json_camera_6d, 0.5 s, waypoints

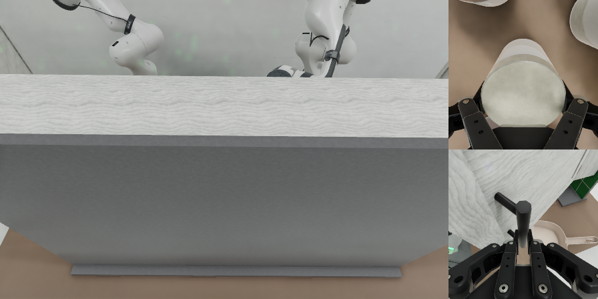R -665 -235 826, 70 61 37, -34 74 -57, 16. L 142 18 984, -1 60 80, -39 73 -56, 77. Camera 879, 1 -60 -80
{"right": {"position": [-0.665, -0.235, 0.826], "rotation": [0.622, -0.278, -0.732, -0.343, 0.744, -0.573], "gripper": 0.016}, "left": {"position": [0.142, 0.018, 0.984], "rotation": [0.922, 0.315, -0.227, -0.388, 0.732, -0.560], "gripper": 0.077}}

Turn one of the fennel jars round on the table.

{"right": {"position": [-0.663, -0.232, 0.821], "rotation": [0.613, -0.284, -0.737, -0.342, 0.746, -0.571], "gripper": 0.000}, "left": {"position": [0.143, 0.017, 0.986], "rotation": [0.922, 0.313, -0.229, -0.388, 0.736, -0.554], "gripper": 0.088}}
